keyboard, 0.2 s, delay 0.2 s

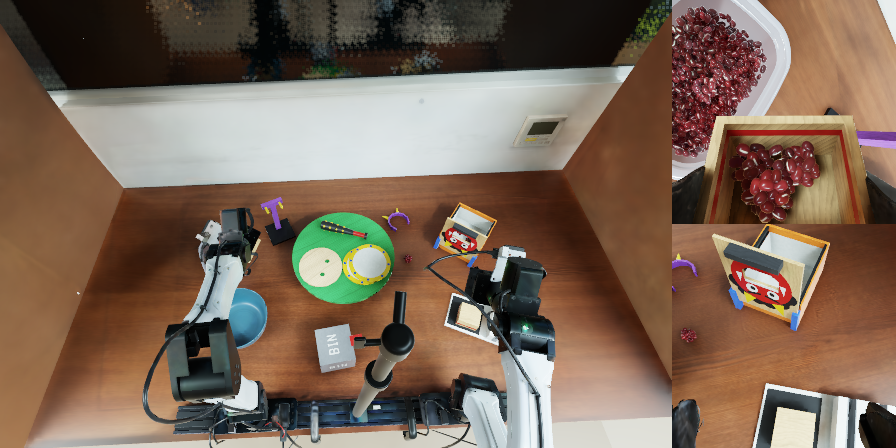R 338 763 359, 17 67 72, 98 -1 -22, 74. L -279 851 504, -24 78 57, 44 -44 78, 70. Camera 1012, -1 83 55, 100 2 0

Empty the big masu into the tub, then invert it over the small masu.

L> a14 f6 w3 i1 l11 x41
